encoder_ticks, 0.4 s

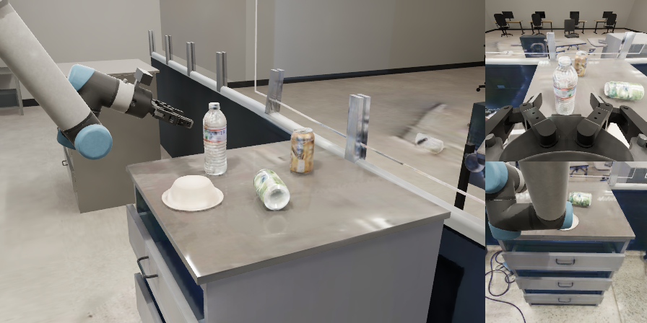R joints -178 -54 114 -215 -97 4, 703 130 163, 90 -9 -43, -11 -99 0, 85. Camera 296 -971 476, 44 83 -35, 89 -46 0
26,1433,3349,-397,939,2090,85

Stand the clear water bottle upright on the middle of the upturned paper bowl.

19,1523,3227,-366,944,2088,85
